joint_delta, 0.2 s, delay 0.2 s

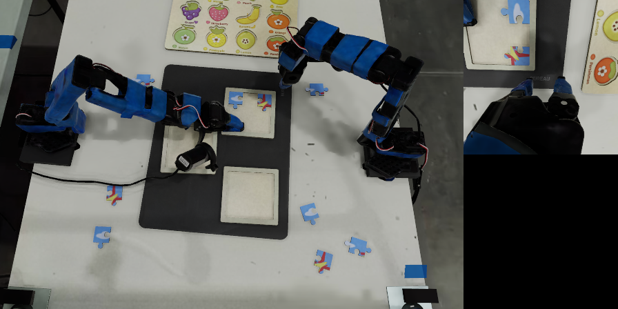R joints 36 12 1 72 -52, 136 -121 54, 4 7 -100, 100 3 5, 36. L joints -6 42 8 -20 3, 34 -39 28, 8 -87 -48, -5 48 -88, 2. Camera -266 -31 681, 33 1 -94, 7 -100 2

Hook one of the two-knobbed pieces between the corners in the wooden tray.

R616324739442618499 L498508512505498499
